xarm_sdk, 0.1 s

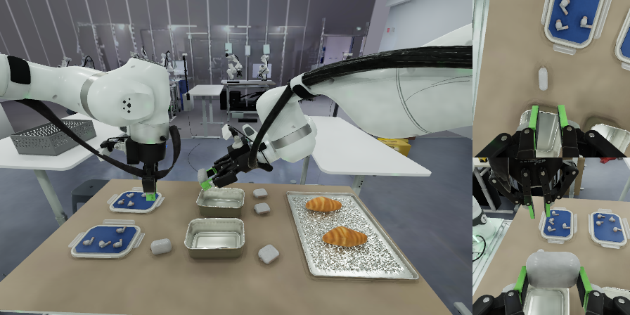R 443 51 240, -13 88 -46, 99 12 -5, 60. L 399 198 224, -3 15 -99, 97 25 1, 22. Camera -83 -43 575, 90 0 -44, 1 -100 1
right.set_servo_cartesian([442.9, 51.1, 240.3, -173.8, -62.4, 91.2])
right.set_gripper_position(611)
left.set_servo_cartesian([398.6, 198.2, 224.1, 179.5, -8.7, 104.6])
left.set_gripper_position(223)

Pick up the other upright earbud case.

right.set_servo_cartesian([433.1, 15.2, 207.3, -175.8, -42.5, 91.8])
right.set_gripper_position(198)
left.set_servo_cartesian([390.5, 198.8, 157.3, 179.7, -3.8, 105.0])
left.set_gripper_position(423)
